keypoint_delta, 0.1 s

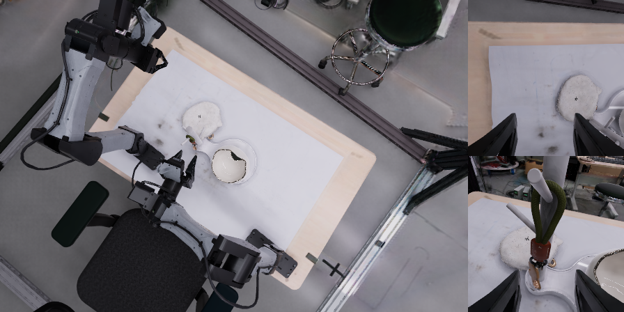R -156 864 88, 36 33 87, 93 -12 -34, 49. L -225 742 362, 37 90 23, 79 -18 -58, 51. Camera 1008, 0 99 10, 100 0 0

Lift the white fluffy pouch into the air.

R521461476474527489486517503 L492517496516486490526500482
